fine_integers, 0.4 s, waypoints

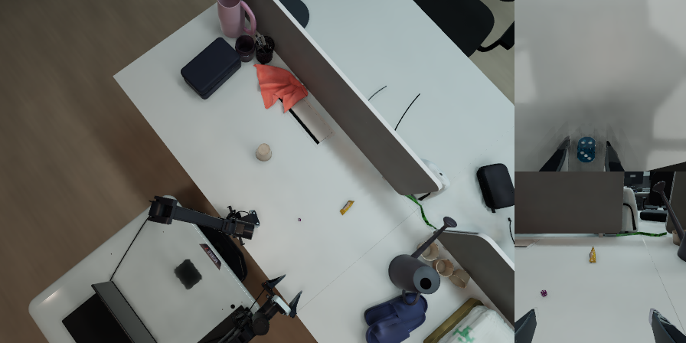R 246 -288 156, 100 9 -4, 9 -100 -4, 88. L 225 28 18, 10 -5 -99, -36 -93 1, 27. Camera 313 4 1383, 9 11 -99, 77 -64 0
24623,-28757,15641,-21985,-510,-21101,8780,22529,2841,1795,30577,-5675,1722,2680

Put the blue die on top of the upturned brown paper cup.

24622,-28759,15654,-21981,-507,-21106,8780,22529,3044,1674,30680,-5641,1729,2674
